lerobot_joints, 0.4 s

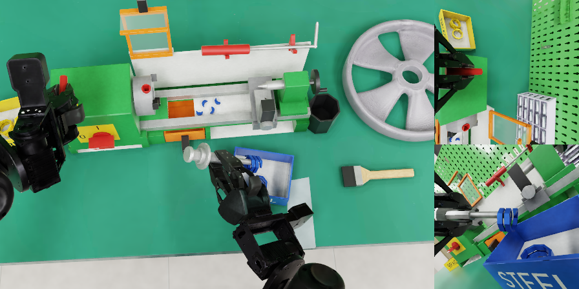R joints -7 -26 57 -111 -154 -34 13, 462 24 130, 88 43 -18, -39 48 -78, 19. L joints -20 46 -12 -112 87 55 52, 559 299 238, 78 5 -62, 6 -100 0, 13. Camera 139 38 1089, 35 -1 -94, -3 -100 0
{"right_j1.pos": -6.8, "right_j2.pos": -25.8, "right_j3.pos": 57.1, "right_j4.pos": -111.2, "right_j5.pos": -154.1, "right_j6.pos": -34.1, "right_j7.pos": 12.8, "right_grip.pos": 19, "left_j1.pos": -20.2, "left_j2.pos": 45.5, "left_j3.pos": -12.3, "left_j4.pos": -111.7, "left_j5.pos": 86.6, "left_j6.pos": 55.4, "left_j7.pos": 52.1, "left_grip.pos": 13}

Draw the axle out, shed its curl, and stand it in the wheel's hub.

{"right_j1.pos": 0.4, "right_j2.pos": -25.5, "right_j3.pos": 46.4, "right_j4.pos": -103.7, "right_j5.pos": -165.7, "right_j6.pos": -9.1, "right_j7.pos": 18.4, "right_grip.pos": 0, "left_j1.pos": -20.3, "left_j2.pos": 45.3, "left_j3.pos": -12.5, "left_j4.pos": -111.6, "left_j5.pos": 86.6, "left_j6.pos": 55.4, "left_j7.pos": 52.1, "left_grip.pos": 0}
